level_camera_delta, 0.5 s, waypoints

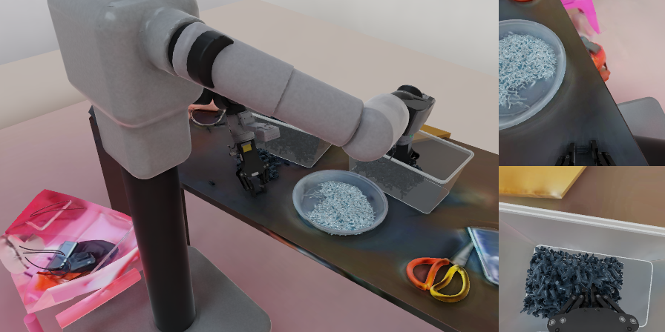R 413 715 944, 24 92 31, 80 -1 -60, 4. L 27 752 884, 27 86 -43, -85 0 -53, 27. Camera 767, 0 61 80, 100 0 0

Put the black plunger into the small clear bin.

R500499501500500500513 L497482503500500500501
